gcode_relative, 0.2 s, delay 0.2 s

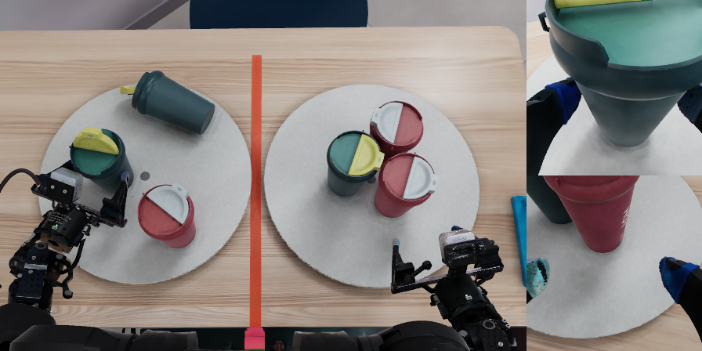R 219 -267 116, 84 19 -50, 21 -98 -1, 90. L 337 263 96, 91 -33 -26, -35 -94 -1, 75. Camera 16 -22 964, 34 2 -94, 2 -100 -1

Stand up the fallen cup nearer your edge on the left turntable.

T1 G91 G1 X0.0 Y0.0 Z0.0 A0.0 B0.0 C0.0 S90.6
T2 G91 G1 X0.3 Y-0.4 Z1.0 A-0.1 B-0.2 C0.0 S90.6
